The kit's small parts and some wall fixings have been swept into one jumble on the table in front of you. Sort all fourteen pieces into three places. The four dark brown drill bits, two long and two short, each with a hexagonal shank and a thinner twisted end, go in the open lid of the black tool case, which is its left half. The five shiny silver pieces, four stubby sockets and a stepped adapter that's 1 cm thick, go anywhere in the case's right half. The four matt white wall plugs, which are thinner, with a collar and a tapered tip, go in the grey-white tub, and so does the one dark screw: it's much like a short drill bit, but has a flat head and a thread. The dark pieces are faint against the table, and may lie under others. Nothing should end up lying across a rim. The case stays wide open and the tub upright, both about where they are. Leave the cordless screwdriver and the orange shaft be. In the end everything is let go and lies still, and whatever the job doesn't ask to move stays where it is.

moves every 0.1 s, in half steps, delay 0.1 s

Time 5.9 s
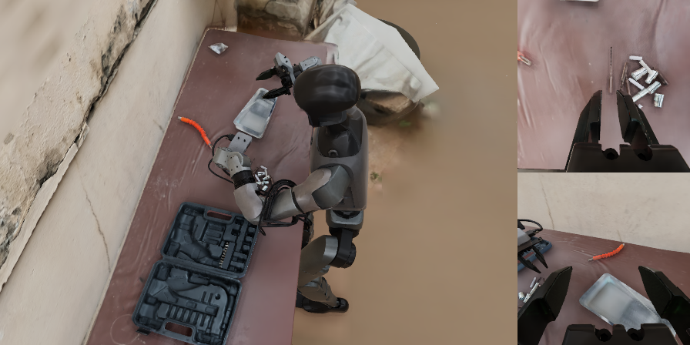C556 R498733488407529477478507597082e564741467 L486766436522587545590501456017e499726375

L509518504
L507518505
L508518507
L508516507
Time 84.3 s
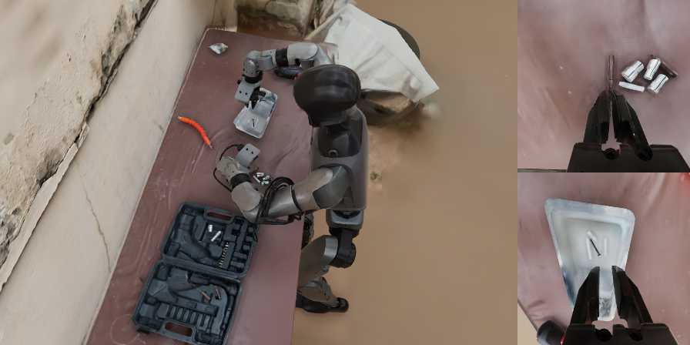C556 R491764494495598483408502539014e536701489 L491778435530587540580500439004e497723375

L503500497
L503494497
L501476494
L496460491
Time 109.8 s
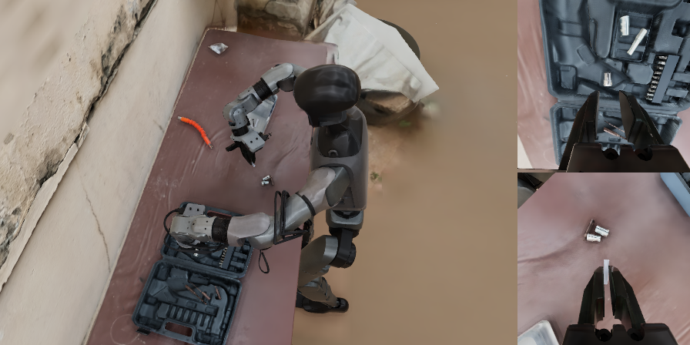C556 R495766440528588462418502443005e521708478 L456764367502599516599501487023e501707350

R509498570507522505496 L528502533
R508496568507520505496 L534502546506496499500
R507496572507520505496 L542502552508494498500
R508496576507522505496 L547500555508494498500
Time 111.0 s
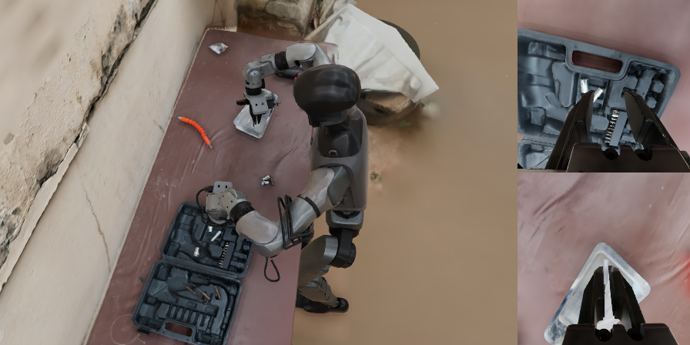C556 R498764478508595469402501478005e536701489 L475766387500597523600501497036e504706346

R511500590512526499496 L537498549508496498500
R513512587512528499496 L540500553508496500500
R514526585514530499496 L542500554510494500500e495536515
R514526565510524498496 L534498544508496500500e497532513
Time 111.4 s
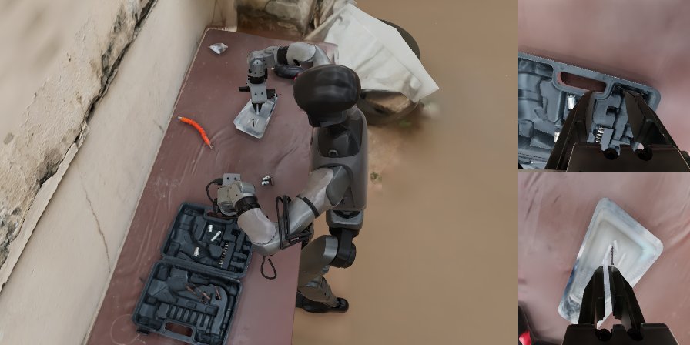C556 R498765492503596473400501493005e536703489 L481767395500596527600500501036e503709347

R513534552514528497496 L530494543508494500500
R511544543516532497496 L530494547509492502500
R513548532513526495496 L542498554510492500500
R517546521509514494496 L540498551511492502500
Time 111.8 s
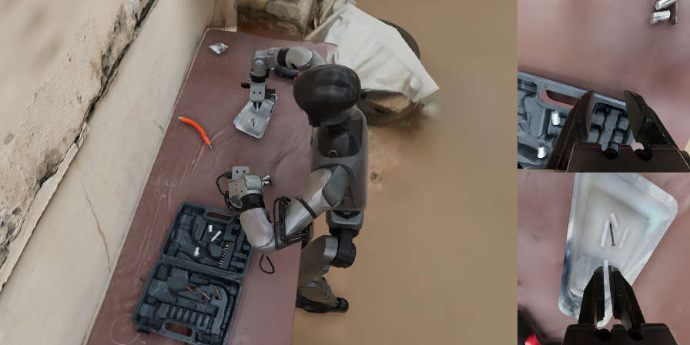C556 R498770499497598479400499509005e534706488 L487767402499595531600500505036e503716351

R516528517507506494514 L537496547511492502500
R518514519507504494508 L536496543511492502500
R517504515505502493505 L531496540509492502500e504536530
R517500515505502493500 L530498536509492502500e503526524
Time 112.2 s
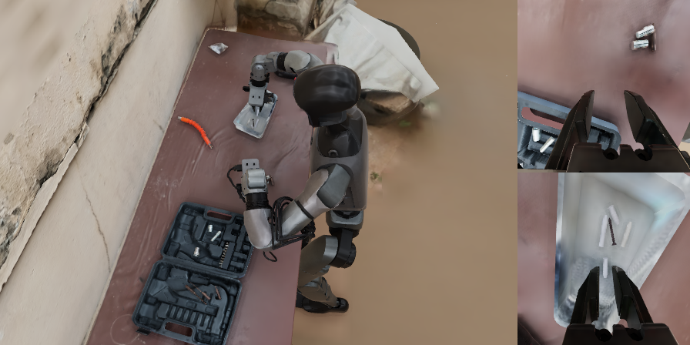C556 R497774500497598480401499513014e534708487 L494768411496593536599501510036e504726356

R516482517505502495500 L531500532510492498500
R516464517 L537500537511494496500
R516448515 L530498534512492497500
R513446512 L529498533512492497500
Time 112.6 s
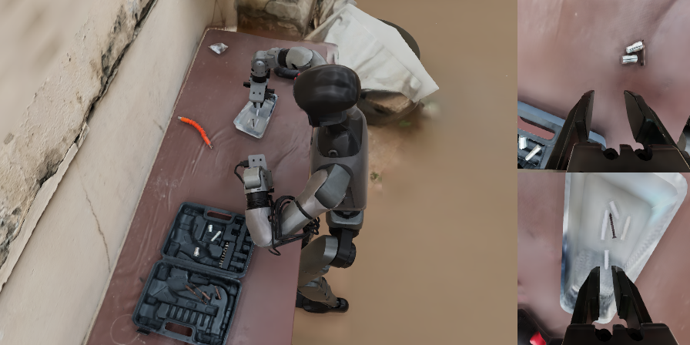C556 R498768502498598482401500513013e535705488 L499768416492591540599502516036e505730360

R510444510501502496540 L524500526510492498500e497494497
R511450512501502496540 L521500522508496498500e492486493
R511456512501502496540 L520500518506498499500
R510466510501502496536 L522500518507500496500
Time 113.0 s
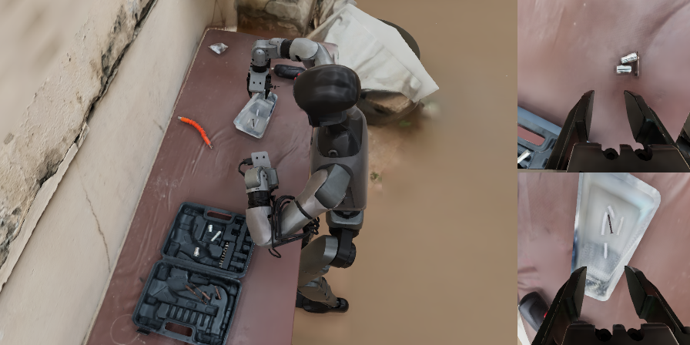C556 R499758503498598482401500512058e538699490 L500768419489590543598502521036e505730360

R510472510502502498524 L517498515507498496500
R510478510502502498510 L517498515507498496500e497492497
R510482510 L515498513506500499500e495490497
R510484508 L517498511506500499500
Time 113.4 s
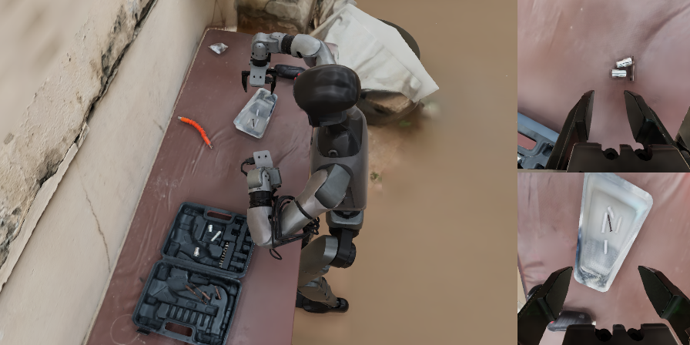C556 R499754503498598482401501512081e538697490 L501768420488589545597502523036e505730360

R510486510 L519500510505500497500
R510488508 L512498510
R508494509 L513498512
R508498509 L517498515505500497500
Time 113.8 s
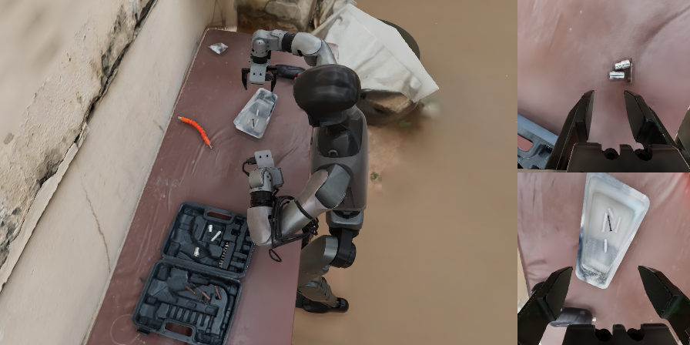C556 R499751503498598482401501512081e539696490 L502768421487588545597502524036e504729360

R508500509 L515498513
R508502507 L512498508
R508502507 L510498508
R508502507 L510498506
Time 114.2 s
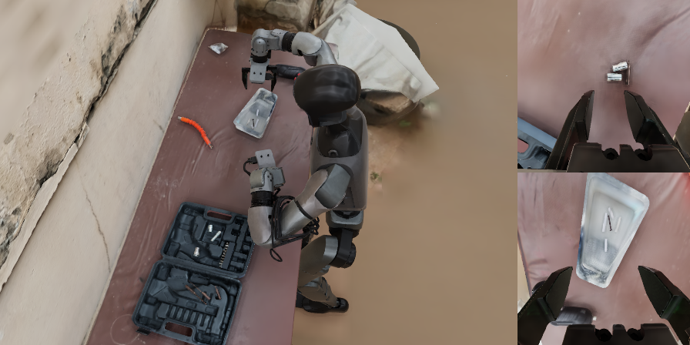C556 R499751504499598482401501512081e539696490 L503769422487588546597501525036e505730360

R508502507 L510498506
R507502505 L510498506
R505502505 L507498505
R503502503 L505498503
R502502502
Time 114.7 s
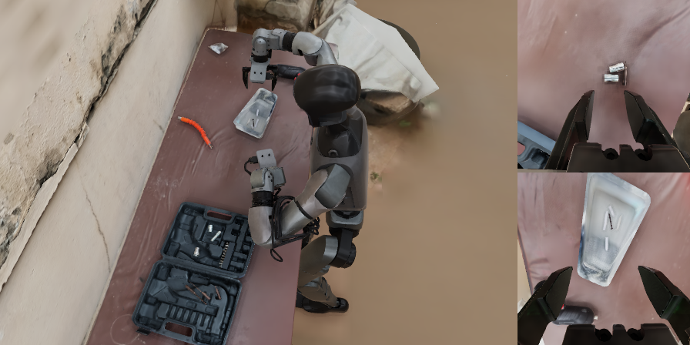C556 R500751504499598483401501513081e539696490 L504768422488587547597500524036e505730360

hold
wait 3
L499508513500500500493
L498518527500500500493
L492528530
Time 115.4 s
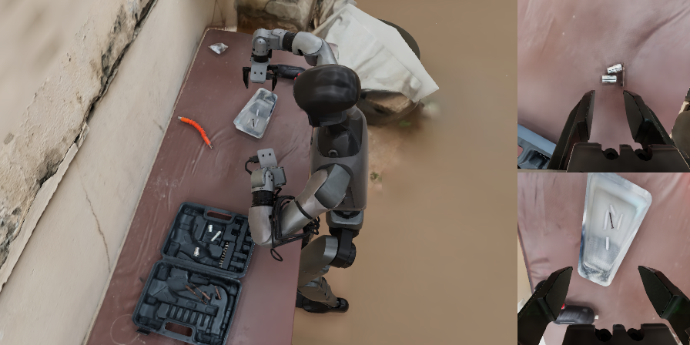C556 R500751504499598483401501513081e539696490 L505769424489587548597499523033e505731361

L487532523
L488532513
L491532506
L492528500
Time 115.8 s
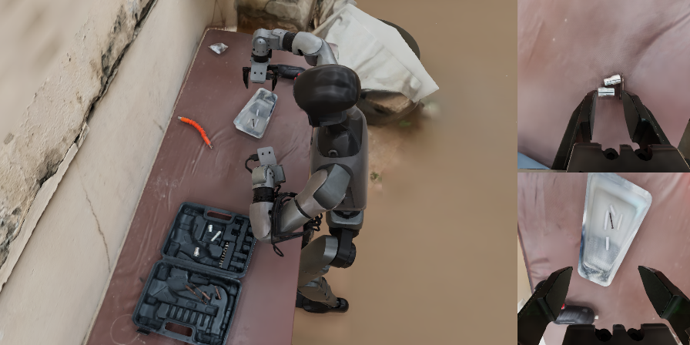C556 R500751504499598483401502513081e539696490 L504774428490587548597499524030e506733365

L492524500
L494516499
L494514499
L494508499
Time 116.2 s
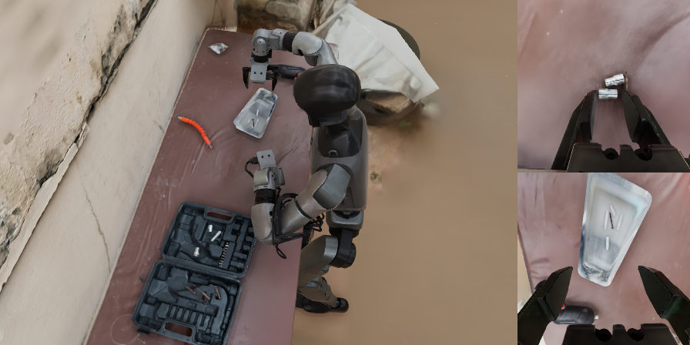C556 R500751504499598483401502513081e539696490 L504777428489587548597499524030e507734365

L495508497
L495506497498498500470
L495506497498498502470
L495506495497498503479
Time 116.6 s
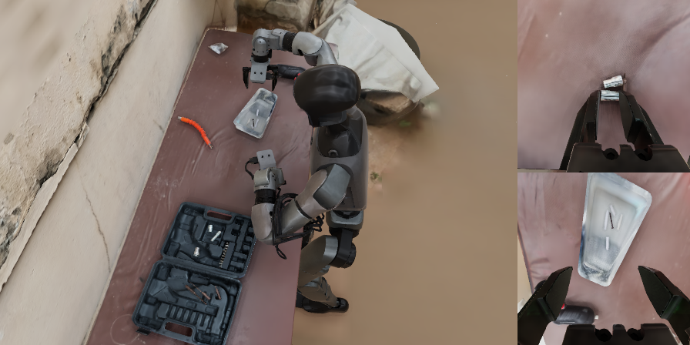C556 R500751504499598483401502513081e539696490 L504777429490587549597498523022e507734365

L495506495497500503479
L494506493496500501479
L494500493
L496494493
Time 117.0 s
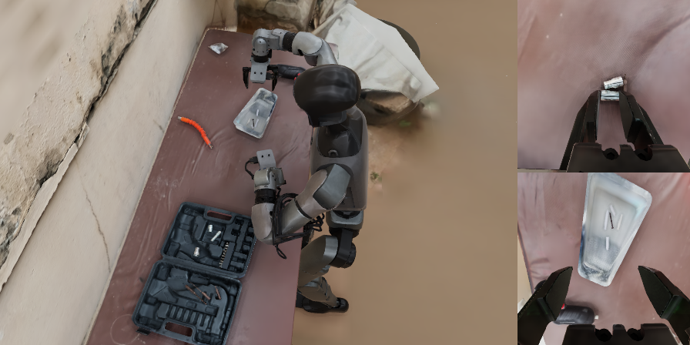C556 R500751504499598483401502513081e539696490 L504777429489587549597499524022e507734365

L497476488
L501458485
L506438480
L510430469
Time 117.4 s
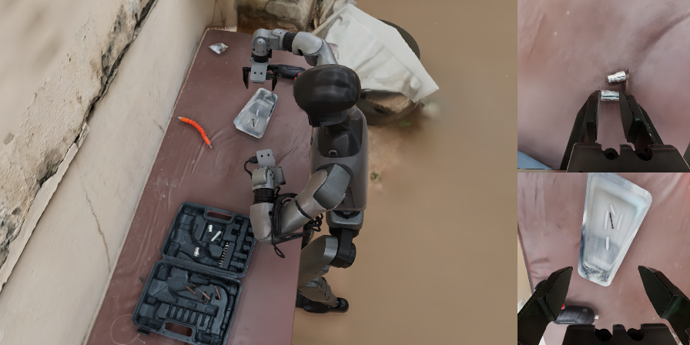C556 R500751504499598483401502513081e539696490 L503774426488588546597501524022e506733364

L509450478
L509472492
L505488503
L501492504
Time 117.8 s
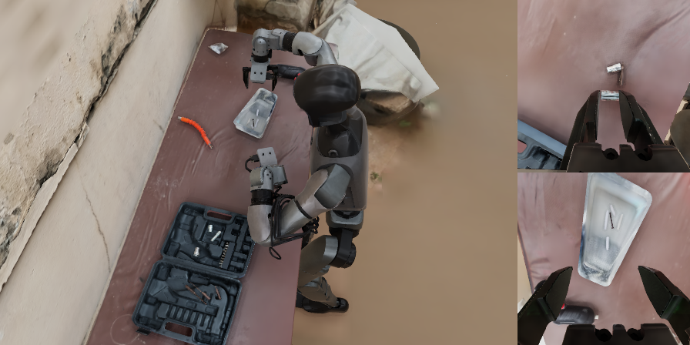C556 R500751504499598483401502513081e539696490 L505767423489588547597500524022e504730361

L501494504
L500494502
L500494502
L500496502
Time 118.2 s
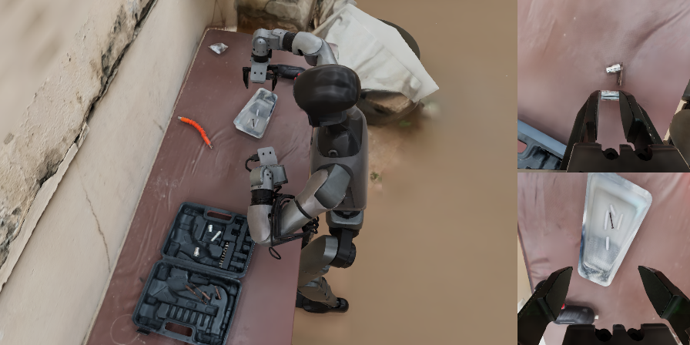C556 R500751504499598483401502513081e539696490 L505767423489588547597500524022e504730361

hold
hold
hold
L483500485500496500490
L465498471500492502490
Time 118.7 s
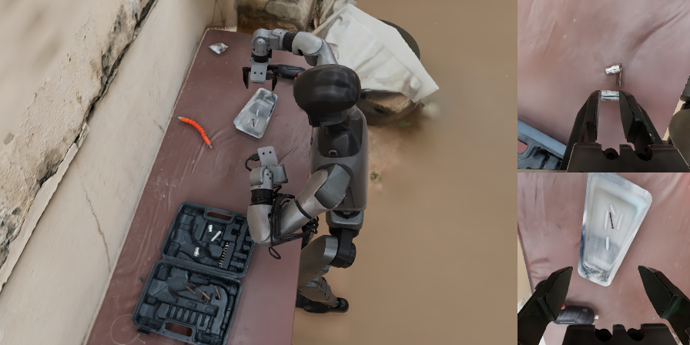C556 R500751504499598483401502513081e539696490 L505766423489587547597499524022e504730360

L444498457500488502490
L435496453501488504490
L432496449499488504490
L429496448498488502490e509462457
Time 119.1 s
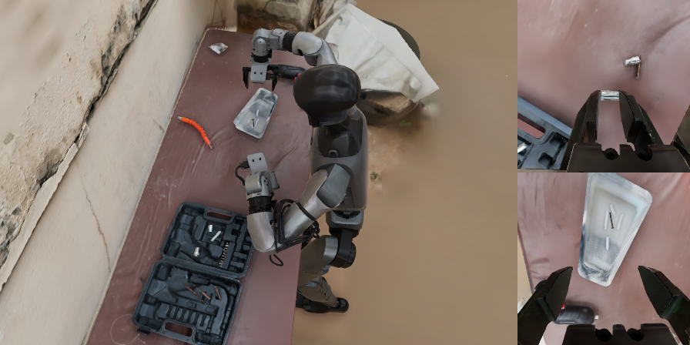C556 R500751504499598483401502513081e539696490 L497766416487587547595499530022e506726354

L429498446498488502490e510460459
L425498447500486502490
L452500465500492502490
L447500464500490502490
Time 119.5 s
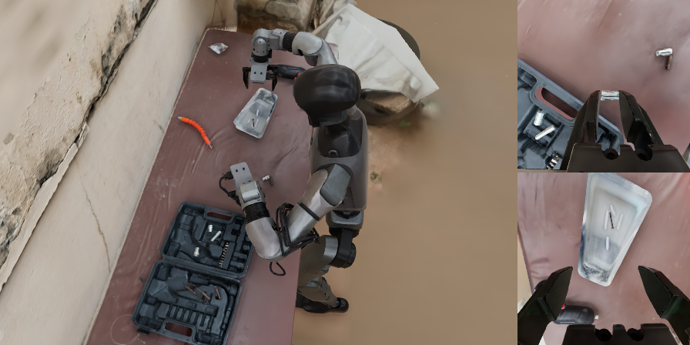C556 R500751504499598483401502513081e539696490 L486765407484588545593499536022e507720347

L442498457500490502490
L426498442499486504490
L446498460499492504490
L446498460499492504490
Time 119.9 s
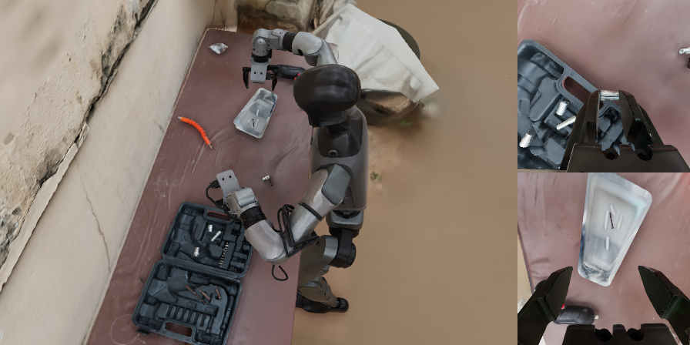C556 R500751504499598483401502513081e539696490 L477765400482587545591498541022e509716344

L441498453498490502490
L427498438497486503490
L447500454497490503490
L447500452497490503490
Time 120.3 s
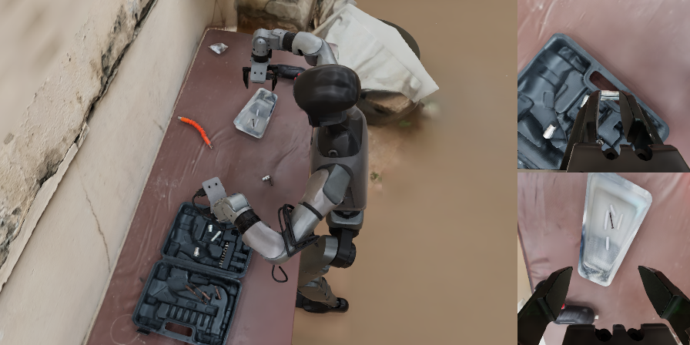C556 R500751504499598483401502513081e539696490 L468764393479587545589498546022e508714343

L442500447497490503490
L427498436497486503490
L448500450497490503490
L451508453497488503490
